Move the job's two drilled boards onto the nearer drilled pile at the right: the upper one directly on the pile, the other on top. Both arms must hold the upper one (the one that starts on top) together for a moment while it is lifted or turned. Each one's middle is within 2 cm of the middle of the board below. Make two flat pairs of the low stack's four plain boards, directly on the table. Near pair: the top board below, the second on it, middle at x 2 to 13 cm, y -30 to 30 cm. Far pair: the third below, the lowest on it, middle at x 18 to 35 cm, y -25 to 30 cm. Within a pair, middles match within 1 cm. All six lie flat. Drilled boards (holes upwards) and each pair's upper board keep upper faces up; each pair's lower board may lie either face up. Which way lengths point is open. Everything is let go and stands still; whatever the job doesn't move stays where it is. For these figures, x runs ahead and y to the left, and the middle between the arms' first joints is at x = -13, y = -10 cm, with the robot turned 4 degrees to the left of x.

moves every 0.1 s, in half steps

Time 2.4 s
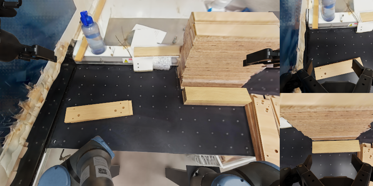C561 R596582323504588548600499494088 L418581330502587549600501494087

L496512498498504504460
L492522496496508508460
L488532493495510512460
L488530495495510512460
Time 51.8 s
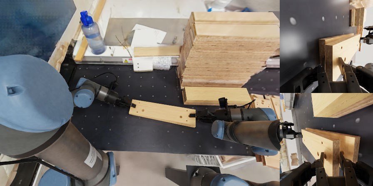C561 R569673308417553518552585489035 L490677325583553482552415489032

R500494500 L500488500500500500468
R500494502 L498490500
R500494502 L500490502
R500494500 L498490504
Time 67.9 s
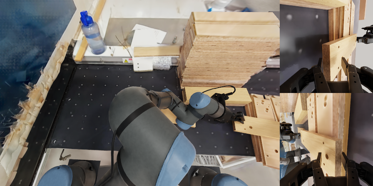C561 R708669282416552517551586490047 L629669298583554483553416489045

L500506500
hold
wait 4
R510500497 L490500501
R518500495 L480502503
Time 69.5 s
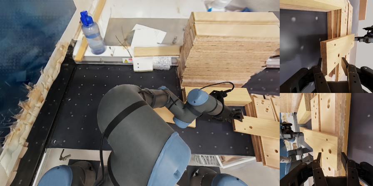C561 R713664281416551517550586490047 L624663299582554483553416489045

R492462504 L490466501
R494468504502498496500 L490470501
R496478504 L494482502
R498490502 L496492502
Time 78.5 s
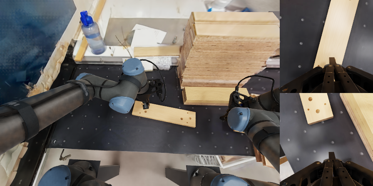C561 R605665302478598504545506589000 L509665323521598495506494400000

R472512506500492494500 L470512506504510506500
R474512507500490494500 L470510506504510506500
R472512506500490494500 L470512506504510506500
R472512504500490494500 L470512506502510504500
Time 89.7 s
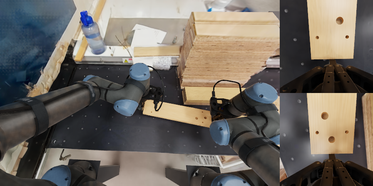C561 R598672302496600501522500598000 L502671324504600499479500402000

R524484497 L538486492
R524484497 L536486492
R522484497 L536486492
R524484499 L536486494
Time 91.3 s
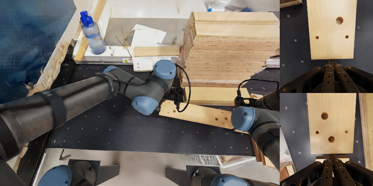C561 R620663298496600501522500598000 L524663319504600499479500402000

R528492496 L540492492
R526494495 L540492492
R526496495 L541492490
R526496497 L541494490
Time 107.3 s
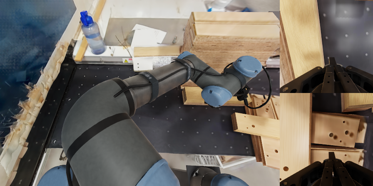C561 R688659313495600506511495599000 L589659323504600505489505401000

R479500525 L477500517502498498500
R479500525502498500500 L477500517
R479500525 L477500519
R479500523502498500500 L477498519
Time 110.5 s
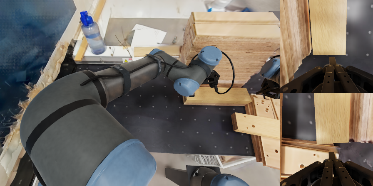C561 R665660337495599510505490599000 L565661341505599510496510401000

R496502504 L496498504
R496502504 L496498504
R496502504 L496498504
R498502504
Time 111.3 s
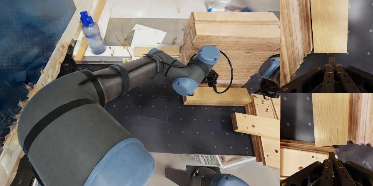C561 R664660338495599510505490599000 L564660342505599510496510401000

R498500506 L496500504
R496500506 L496500504
R498500504
hold
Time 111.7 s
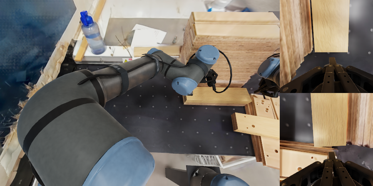C561 R664660339495599510505490599000 L563660342505599510496510401000

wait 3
R500510502504498498500 L500508500504498500500
R500518504506498498500 L500516502506498500500
R500522504508498498500 L500522502508498500500
R500520502 L500522502
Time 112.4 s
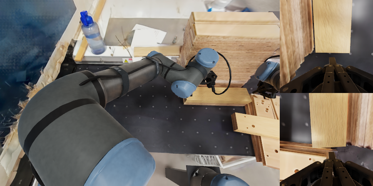C561 R664663340496599514504486599000 L563662343505599513497514401000

R500518500 L500522500504500500500
R500518500502500500500 L500520500
R500516500 L500518500
R500512500 L500516498
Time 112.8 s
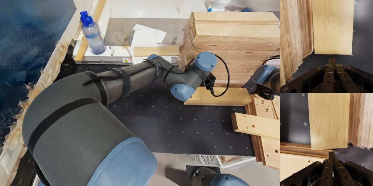C561 R664666340496599515504485599000 L563665343506599515497515401000

R500510500 L500514498
R500510500 L500514498
R498510498 L500514498
R498510498 L500514498
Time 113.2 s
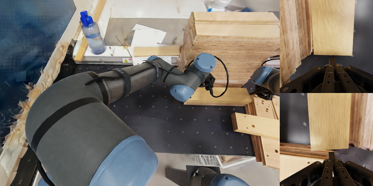C561 R664667340496599515504485599000 L563667343506599515497515401000

R500510500 L500514498
R500508500 L500514500
R500508500 L498512498
R500506500 L498510498
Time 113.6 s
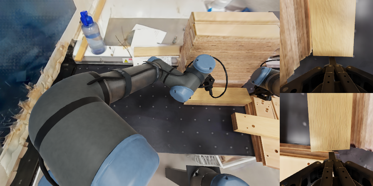C561 R664669340496599515504485599000 L563668343506599515497515401000

R500506500 L498508498
R498504498 L500508500
R498506498 L500510500
R498504500 L502510500
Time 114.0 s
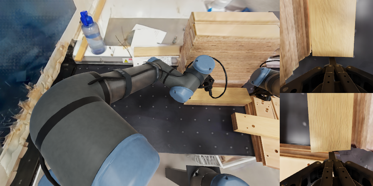C561 R663669340496599515504485599000 L563669343506599515497515401000

R496502500 L504506498
R494500500 L504504498
R492500500 L506502498
R494498502 L506504500
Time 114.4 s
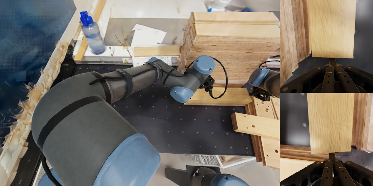C561 R663670340496599515504485599000 L564669343506599515497515401000

R494498502 L506504500
R496498500 L504504500
R496498500 L504502498
R496498500 L504502498
R496498502 L504502498
R496498502 L504502498
R496498502 L504502498
R496498500 L504502498
R496498500 L504502498
R496498500 L504502498
R496500502 L504502498
R496500502 L504502498
R496500502 L504502498
L504502498
L504502498
R494500500 L506502498
R492500502 L508502498
R492488502 L508490498
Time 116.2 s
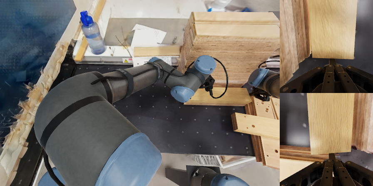C561 R662670340496599515504485599000 L564669343505599515497515401000

R492476502 L508480496
R492468502 L508470496
R494468502 L510464497
R494480502 L510474499
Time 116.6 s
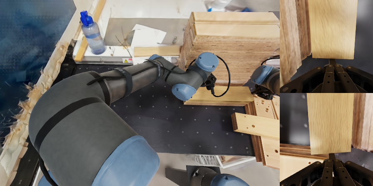C561 R662665340496599515504485599000 L564665343504599514497515401000

R494490502 L510486499
R492498502 L510494499
R492498502 L510496499
R492500502 L510496499
R492500502 L508496498
R492500502 L508496498
R492500502 L508496498
R492500502 L508496498
R492500502 L508496498
R492500502 L508496498
R492500502 L508496498
R492500502 L508496498
R484496493 L501492490
R477492485 L493488482
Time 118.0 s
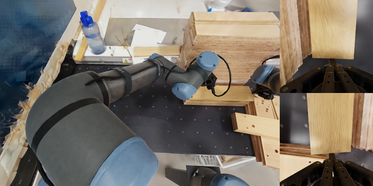C561 R662664339496599515504485599000 L564664343504599514497515401000

R469488480 L485484477
R469488480 L485484477
R469488480 L485484477
R471490480 L487486477
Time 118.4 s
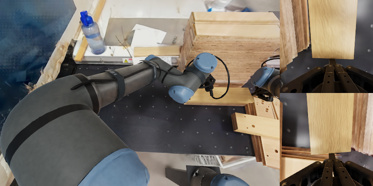C561 R658662335497599515504485599000 L560662339504599514497515401000

R471490480 L485486479
R469490480 L485486479
R469488480 L485484479
R469488480 L485486477
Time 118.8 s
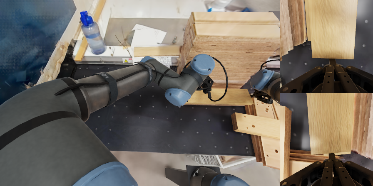C561 R654660332497599515504485599000 L555660335504599515497515401000

R469490480 L485486477
R469490478 L485488477
R471492480 L485488479
R469492478 L485488479
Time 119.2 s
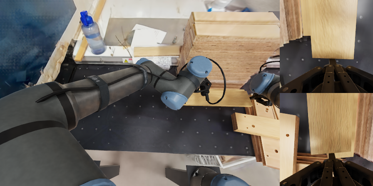C561 R649658328496599515504485599000 L551659331504599515497515401000

R469492480 L485488477
R469492478 L485490477
R469494478 L483490477
R469496478 L483492477
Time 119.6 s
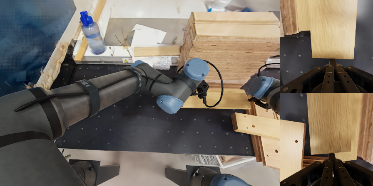C561 R645657324496599515504485599000 L547657327504599515497515401000

R469496478 L483492477
R469498478 L485494477
R469498478 L485494477
R469498478502500504500 L485496477
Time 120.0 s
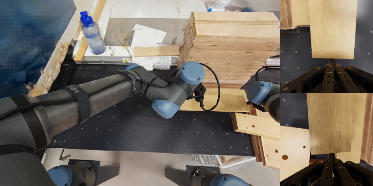C561 R641656320497599515504485599000 L543657323504599515497515401000

R469498478 L483496477
R469500478 L483496477
R469500480 L483496477
R469500480 L483496477
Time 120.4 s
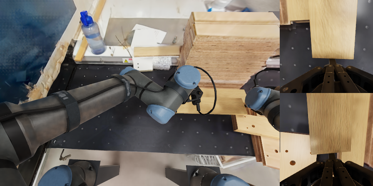C561 R637656316496599516504484599000 L539656320504599515497515401000

R469500480 L483498477
R469500478 L483496477
R469500476 L483498477
R469500478 L483496477
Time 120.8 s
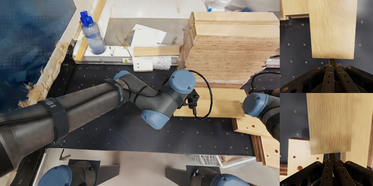C561 R632656312496599516504484599000 L534656315504599515497515401000

R471500478 L483498479
R471500478 L483496479
R471500476 L483498477
R471502478 L483498477
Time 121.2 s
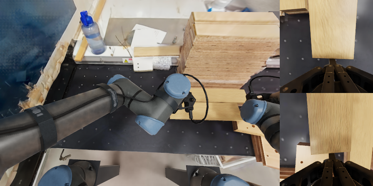C561 R628656308495599516504484599000 L530656311504599515497515401000

R471502478 L483498477
R471502478 L483498479
R471502478 L483500477
R469504478 L483502477
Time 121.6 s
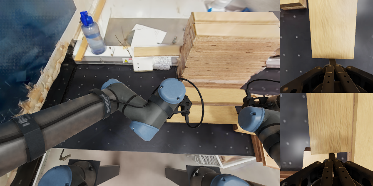C561 R624657304495599516504484599000 L526656308504599515497515401000

R471504478 L483502477
R471508478 L483504479
R473512479 L485508481
R473514481 L485512481
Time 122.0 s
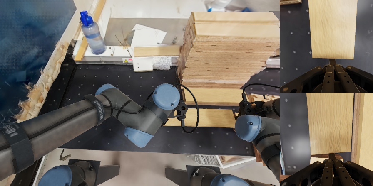C561 R619658300495599516504484599000 L521658304504599515497515401000

R475516483 L487514481
R475518485 L487516481
R477522483 L489518483
R479522485 L489520483
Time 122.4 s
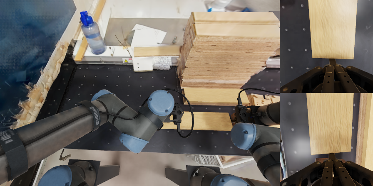C561 R616661297495599516504484599000 L518661301504599515497515401000

R479522485 L491520483
R479522485 L489520483
R479522485 L489520485
R479524485 L489522485
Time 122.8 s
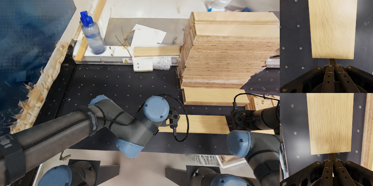C561 R613666294495599516504484599000 L515666297504599515497515401000

R479522487 L491522485
R479522485 L489522485
R479522487 L489520485
R479524487 L489520485
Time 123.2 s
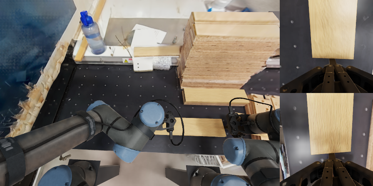C561 R610670291495599516504484599000 L512670295504599515497515401000

R484514491 L497512490
R486512491 L496512492
R486512491 L496512492
R483518489 L495516490
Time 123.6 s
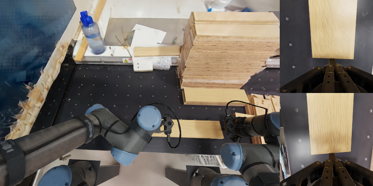C561 R608673289495599516504484599000 L510673293505599515497515401000

R484516491 L495514490
R488510493 L498510492
R488508495 L498508494
R488508495 L498508494
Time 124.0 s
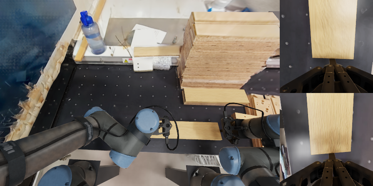C561 R607675288495599516504484599000 L508675292505599515497515401000

R486510493 L498510494
R488510493 L500508494
R490508495 L500508494
R490508497 L500506494
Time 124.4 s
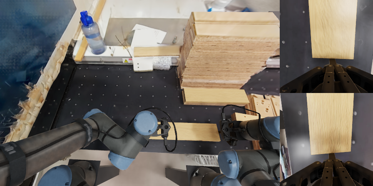C561 R605677287496599516504484599000 L507676290504599515497515401000

R490506497 L500506496
R490506495 L500506496
R492504498 L502504498
R492504498 L502504496
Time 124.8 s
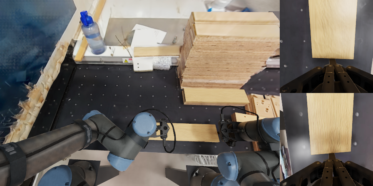C561 R605678286495599516504484599000 L507677290505599515497515401000

R492504500 L502502496
R492504498 L502504496
R494502498 L504502498
R494502498 L504502498
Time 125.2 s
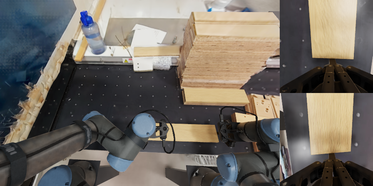C561 R604679286495599516504484599000 L506678289505599515497515401000

R492504498 L502504498
R492504498 L502504496
R492504498 L502504498
R492502500 L502502496
